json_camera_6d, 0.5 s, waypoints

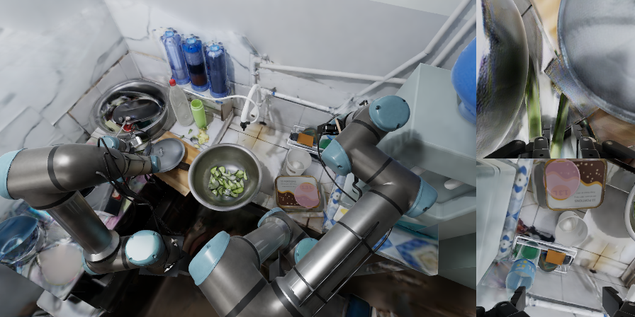R 331 -86 794, 4 3 100, -100 -6 4, 88. L -544 -32 1227, -8 8 99, 47 88 -3, 28. Camera 1077, -1 -49 -87
{"right": {"position": [0.331, -0.086, 0.794], "rotation": [-0.058, 0.998, -0.028, -0.998, -0.057, 0.040], "gripper": 0.088}, "left": {"position": [-0.544, -0.032, 1.227], "rotation": [0.881, -0.460, 0.112, 0.466, 0.884, -0.031], "gripper": 0.028}}

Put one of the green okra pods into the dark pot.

{"right": {"position": [0.331, -0.086, 0.794], "rotation": [-0.058, 0.998, -0.028, -0.998, -0.057, 0.040], "gripper": 0.088}, "left": {"position": [-0.546, -0.033, 1.238], "rotation": [0.854, -0.512, 0.097, 0.517, 0.855, -0.045], "gripper": 0.028}}
